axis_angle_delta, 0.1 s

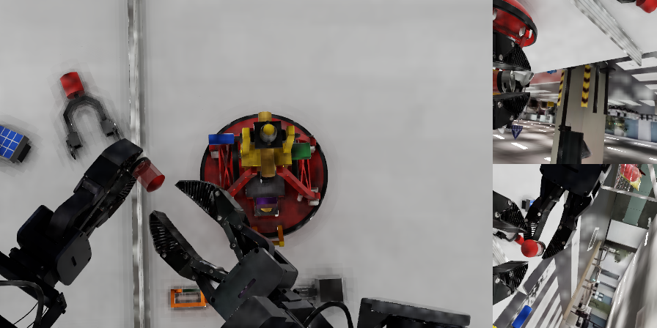R 388 75 205, 77 62 -17, 64 -70 32, 37. L 447 127 198, 76 -61 -23, 23 -9 97, 27. Camera 203 11 1071, 25 -2 -97, -8 -100 0

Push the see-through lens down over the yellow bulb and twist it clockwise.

right position: 1.3 0.9 0.2; rotation: 0.43 0.41 -0.81 0.6; gripper: 3.7
left position: 0.0 0.0 0.0; rotation: 0.89 -0.42 -0.18 0.1; gripper: 0.0
